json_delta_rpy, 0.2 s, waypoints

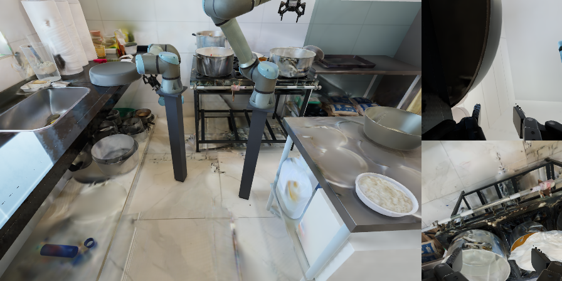R 370 -362 1269, 47 1 -89, 1 100 1, 87. L 323 729 840, -14 51 85, 46 -73 51, 45. Camera -1167 -343 1421, 76 24 -60, 31 -95 2

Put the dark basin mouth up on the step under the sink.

{"left": {"position": {"x": -3.9, "y": -13.9, "z": -20.0}, "rotation": {"roll": 0.5, "pitch": 8.0, "yaw": 2.0}}}
